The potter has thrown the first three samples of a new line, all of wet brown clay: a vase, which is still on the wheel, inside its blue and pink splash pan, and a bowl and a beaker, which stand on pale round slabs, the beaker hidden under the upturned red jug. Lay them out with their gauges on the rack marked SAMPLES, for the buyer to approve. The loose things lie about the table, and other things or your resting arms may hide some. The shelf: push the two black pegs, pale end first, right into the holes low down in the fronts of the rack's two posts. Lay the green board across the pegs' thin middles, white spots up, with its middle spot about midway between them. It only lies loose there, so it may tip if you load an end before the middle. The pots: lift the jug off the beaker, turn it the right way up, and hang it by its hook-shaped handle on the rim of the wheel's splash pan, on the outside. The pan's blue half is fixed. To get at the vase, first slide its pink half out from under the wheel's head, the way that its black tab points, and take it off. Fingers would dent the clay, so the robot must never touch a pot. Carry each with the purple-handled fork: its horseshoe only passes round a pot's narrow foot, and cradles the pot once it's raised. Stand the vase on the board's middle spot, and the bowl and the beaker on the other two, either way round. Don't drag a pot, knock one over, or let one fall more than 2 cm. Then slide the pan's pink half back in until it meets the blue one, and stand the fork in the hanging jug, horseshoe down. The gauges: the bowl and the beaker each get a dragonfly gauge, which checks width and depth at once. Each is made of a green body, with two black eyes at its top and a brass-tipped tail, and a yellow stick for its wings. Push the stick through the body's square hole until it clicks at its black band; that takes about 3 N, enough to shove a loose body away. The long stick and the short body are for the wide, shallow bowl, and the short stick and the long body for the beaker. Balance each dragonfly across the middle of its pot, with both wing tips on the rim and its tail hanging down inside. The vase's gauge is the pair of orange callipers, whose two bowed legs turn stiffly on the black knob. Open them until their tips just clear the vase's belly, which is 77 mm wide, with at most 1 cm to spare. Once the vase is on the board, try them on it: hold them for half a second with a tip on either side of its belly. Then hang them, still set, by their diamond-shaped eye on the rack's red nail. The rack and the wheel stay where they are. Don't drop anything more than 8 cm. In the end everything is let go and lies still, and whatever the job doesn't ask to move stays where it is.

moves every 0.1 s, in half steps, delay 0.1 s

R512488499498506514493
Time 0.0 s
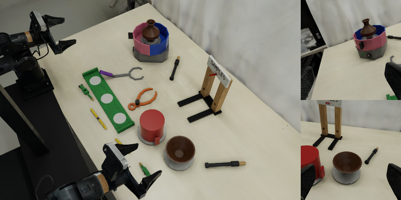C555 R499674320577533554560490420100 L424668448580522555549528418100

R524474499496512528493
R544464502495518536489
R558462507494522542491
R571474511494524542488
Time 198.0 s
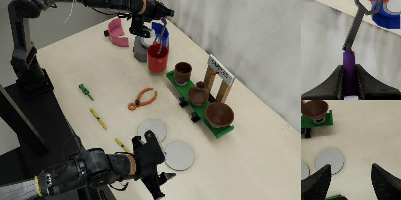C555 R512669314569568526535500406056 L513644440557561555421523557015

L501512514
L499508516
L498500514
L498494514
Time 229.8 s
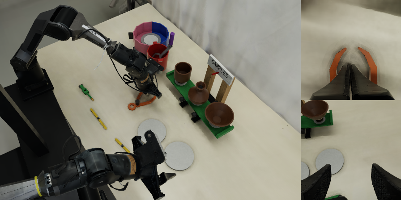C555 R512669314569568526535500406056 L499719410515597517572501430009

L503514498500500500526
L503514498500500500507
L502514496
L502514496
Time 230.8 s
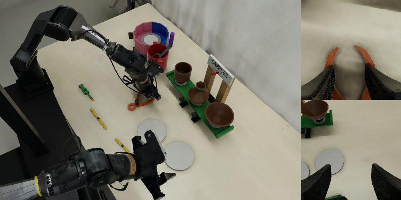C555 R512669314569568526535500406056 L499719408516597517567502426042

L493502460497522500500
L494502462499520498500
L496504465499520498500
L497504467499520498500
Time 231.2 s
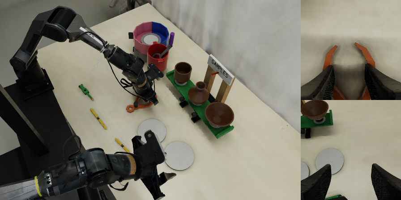C555 R512669314569568526535500406056 L499719404518597516559502419042

L498504474499516498500
L497508477497510500500
L497514480497508500500
L497512482497506500500
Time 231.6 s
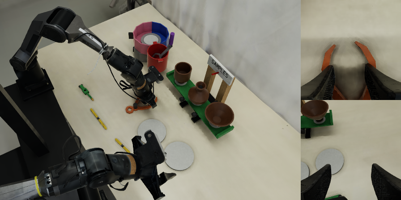C555 R512669314569568526535500406056 L499720401519597515554502416042

L497510482497506500500
L496510485
L496510485
L496508485
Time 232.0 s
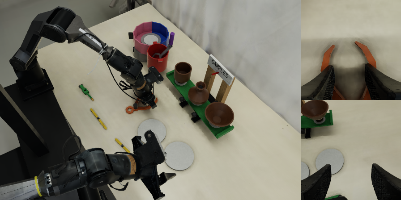C555 R512669314569568526535500406056 L499720401520597514553501415042

L496508485
L496508485498504501531
L496508485498504501531
L496510488498502501517
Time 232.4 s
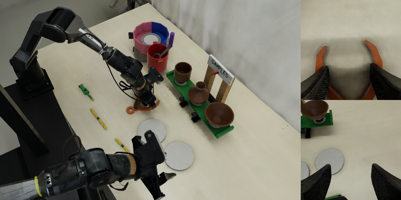C555 R512669314569568526535500406056 L499720401520597514552501415063

L494510489
L494510489
L494510489
L494510489
L494510489
L494508489
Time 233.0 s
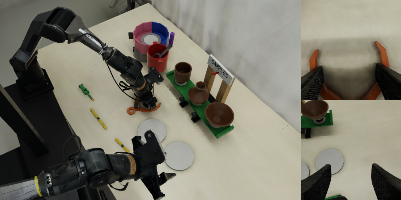C555 R512669314569568526535500406056 L499720400521597514552501415072

L496508491
L495508494
L498506497
L496506498
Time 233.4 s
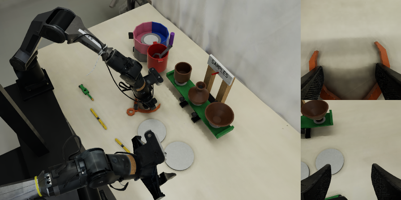C555 R512669314569568526535500406056 L499720399521597513551501414072

L496506498
L496506498
L496506498
L496506498
L496506498
L496506498
L496506498
L497506500
L497504500
L497504500
L497504500
L497504500
L497504500501500502506
L497504500501500502506
hold
L498504501
L500504503
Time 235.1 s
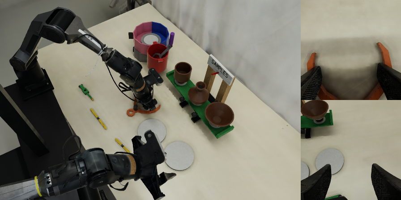C555 R512669314569568526535500406056 L499720399521597513551500414077

L500504503
L500504503
hold
L498504501
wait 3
L501492502500500500487
L501482502500500500487
L503484500499500498494
L504484499
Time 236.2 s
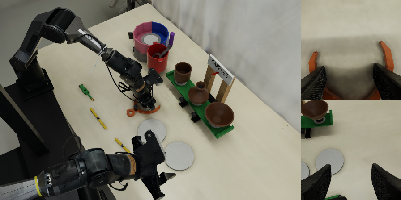C555 R512669314569568526535500406056 L498720399520597513551502414065

L506484498
L506484498
L506484498
L506484498
L506484498
L506486498
L507486500
L506486501
L506488501
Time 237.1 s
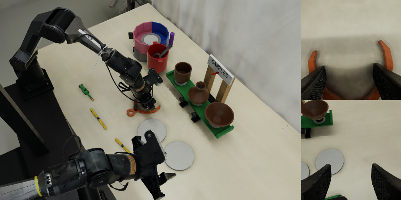C555 R512669314569568526535500406056 L498720399519597513551501414065

L506486501
L507486502
L507488502
L507486502
L507486502
L507486502
L507486502
L507488502
L502456499500502497491
L496426495501502494491
L489404486504516495489
L486396475508528497493
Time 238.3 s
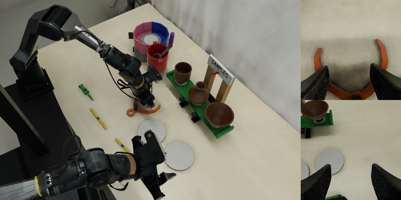C555 R512669314569568526535500406056 L497714399520597513551501414055

L482420473511540502500
L483442475512546503500
L486466481512548506500
L488478484512548506500
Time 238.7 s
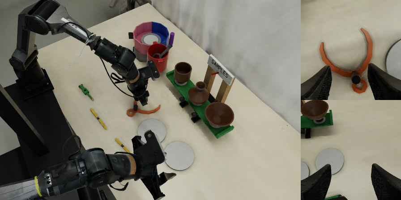C555 R512669314569568526535500406056 L494702395521597514531507405051

L488486487512548506500
L489488486512548506500
L490490487512550506500
L489492488512550506500
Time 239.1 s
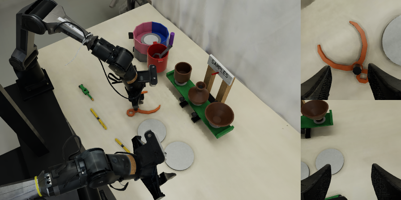C555 R512669314569568526535500406056 L491701392520597514504513401051

L489494488512550506500
L488496491512548506500
L488496491510548507500
L490496493510548507500
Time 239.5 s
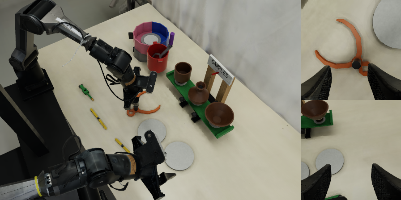C555 R512669314569568526535500406056 L490701390520597514476519405051

L490496493512550506500
L490498493511550504500
L492498493511550504500
L495496494511550504500
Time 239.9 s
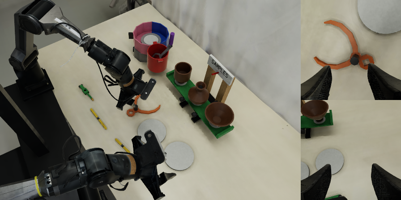C555 R512669314569568526535500406056 L488701389519597514450522416051

L498496494510550503500
L500496493510550503500
L498496494510550503500
L498496494510550503500
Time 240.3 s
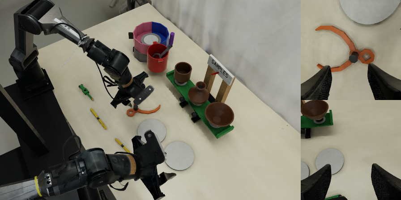C555 R512669314569568526535500406056 L487701388519597514428523434051

L496496495510550503500
L498496494511550502500
L498496494511550502500
L499494496511550502500
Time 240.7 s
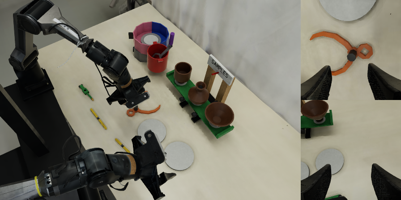C555 R512669314569568526535500406056 L485701388519597514412523458051

L500494497511550502500
L500494497511552502500
L499494498510552503500
L499494498510552503500
